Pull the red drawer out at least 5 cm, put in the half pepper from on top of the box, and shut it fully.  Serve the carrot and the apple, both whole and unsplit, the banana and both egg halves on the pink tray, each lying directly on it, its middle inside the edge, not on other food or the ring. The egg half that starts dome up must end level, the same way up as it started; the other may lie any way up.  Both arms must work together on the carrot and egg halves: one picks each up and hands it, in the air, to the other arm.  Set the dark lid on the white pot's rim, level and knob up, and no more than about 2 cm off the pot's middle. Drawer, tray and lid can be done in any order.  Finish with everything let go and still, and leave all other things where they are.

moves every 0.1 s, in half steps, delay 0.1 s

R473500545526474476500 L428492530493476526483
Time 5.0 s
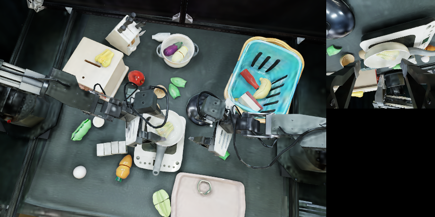C575 R520660276432572512467485407061 L500657274580558483502526597062

R446500588552450452500 L356482561485452550483
R420486617558436446500 L322466574486442552490
R413478620552428447500 L323464571489442546500
R413480611542426454500 L333474564493442539500
R414484604534430461500 L345482556494444537500
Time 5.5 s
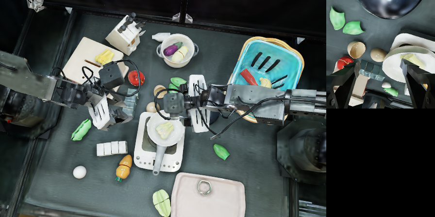C575 R508661294456589515514523404061 L470653287560580502456531584045

R414488595526432467500 L351494555499442538500
R414488591521434471500 L353504554503440541500
R420492585518436478500 L383510543505446536500
R424492581515438481500 L412510533503450528500
R422500571516450492500 L412520538512462537500
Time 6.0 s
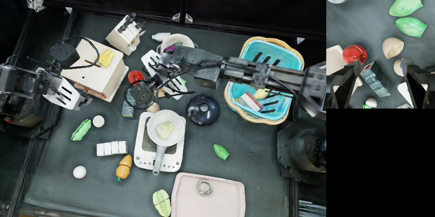C575 R491665314475596512569526433061 L440653298530593520416516552045

R418504564514460502500 L398532547521472550500
R443502538509478504500 L453534531512488528500
R473496518504492504500 L515534508502500499500
R488482508 L530524501498502492500
R489474505503498505500 L516512501
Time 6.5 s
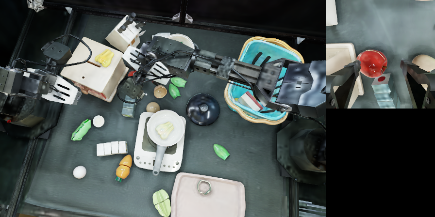C575 R481672323476597511583526451061 L430658303513595527409501541045

R489470505503498505500 L502506504
R491470505503498505500 L500504504
R491466505503498505500 L498504505
R491466505504500507500 L498504505
R493472504
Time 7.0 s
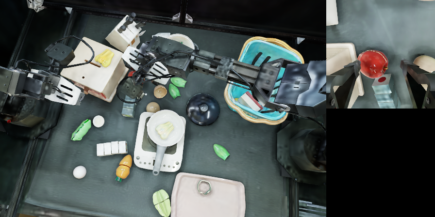C575 R481672323476596511584526452061 L432659303514595527409502541045

R495474503
R495474503
R496478502
R498488501
R500494500
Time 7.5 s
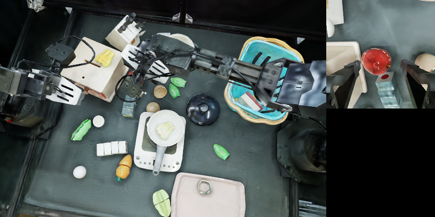C575 R480669323474596512583528452061 L432660303513595528409501541045

hold
hold
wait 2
R480540505 L516540510497500495500
R462582508 L532580520497502490500
R466592508 L518578522498500496500
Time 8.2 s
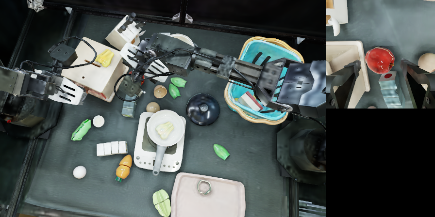C575 R478670325472595513583530452061 L433663304515595527409502541045

R482580500 L495556516501502506500
R491548496 L488528508501502506500
R495532494 L492512502
R496526493 L496504500
R498524492
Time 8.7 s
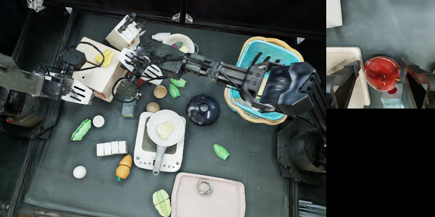C575 R475678326473595513582530452061 L434672307513595528409501540045

R498524492
R498524492
R499520494498498496484 L500500500500500500470
R499512494498498496484 L500500500500500500470
R499506494499498498491 L502500499502500499483
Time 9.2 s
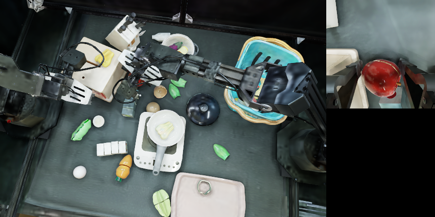C575 R475681326474596513583529452055 L434673307513595528409501540028

R499506494499498498492 L500500500500500500493
R499504494499498498492 L500500500500500500493
R499506494499498498492 L500500500500500500493
R500506496
R500504496
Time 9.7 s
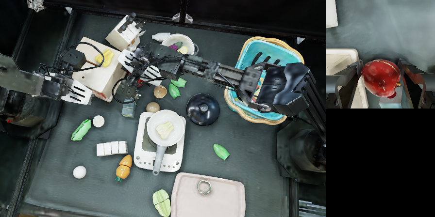C575 R475681326474596513583529452054 L434673307513595528409501540023

R500504496
R500504496
R516430478499496498490 L469500439490502507490
R534356461497494495490 L437500379480504514490
R541322426500484500490 L437500375478502513490
R540324406502476508490 L457502405479500508490
R544378375503468510490 L478500453487498505490
R550422351503464510490 L490500476492498502490
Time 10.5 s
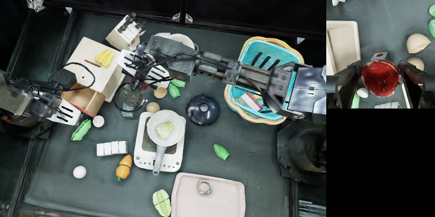C575 R481658311475597508589526462054 L425673288507598516409500541023

R562454348502464508490 L495500491
R574468358504466507490 L498500492
R589480374503468505490 L499500494
R599488385500470504490 L497500495
R602498388499470503490 L500500496500500500520
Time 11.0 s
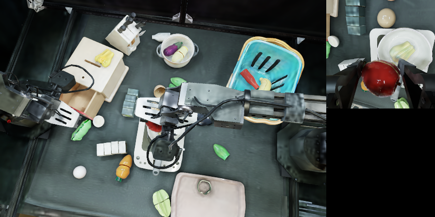C575 R495651277471596501595529489054 L424673287507599515409500541023

R604506387501470502490 L500500496500500500520
R603514385501470502490 L497500499500502500514
R602520383501468502490 L501500502
R599526381500468500490 L487422513505500509500
R595530378500468500490 L472344525509500518500
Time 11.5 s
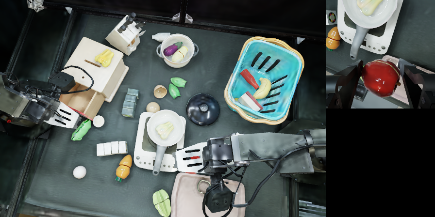C575 R517653249470595493594530514054 L424671286506599514409500541042

R592534375500468500490 L492318538501502515520
R590538376500468500490 L517334547494504510520
R589542379500468500490 L559382578488506504511
R590544381500468500490 L589420601487512500500
R585550392500470500490 L593452619486512498500
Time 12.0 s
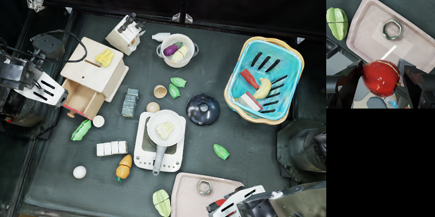C575 R537660219473595484587531538054 L426640297498599512413492549061

R580554406500474500490 L583466624487514497500
R537568463501490502490 L578484629487518496500
R500578513503504501490 L578498633487524496500
R489578537504510496490 L592506603494518487500
R500572536509508491490 L606508572501512479500
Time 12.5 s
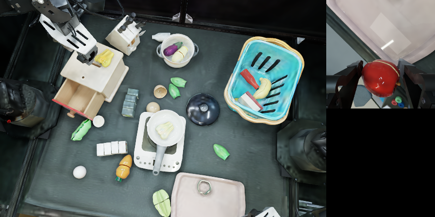C575 R547672205473594480580533549053 L444638324498600502422497563061

R505548524507504492490 L561520528501508488500
R505528520504504496490 L508530503498504501500
R502514517 L489518496
R502512517 L493508499
R502512517
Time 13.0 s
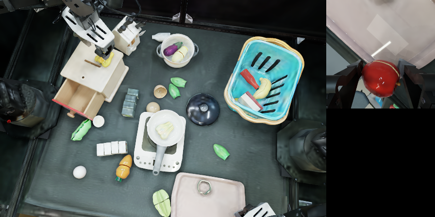C575 R547678207475595482582530549053 L451643328500600500425500566061

R502512517 L501496502
R500510513 L501496502
R500508509 L501496502
R500504504 L501496502
L501494502
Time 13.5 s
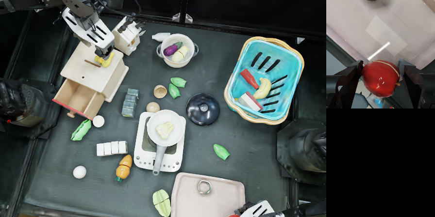C575 R547679208476596483583529548053 L451643328500600500425500566061

L500496500
L500496500
hold
hold
hold
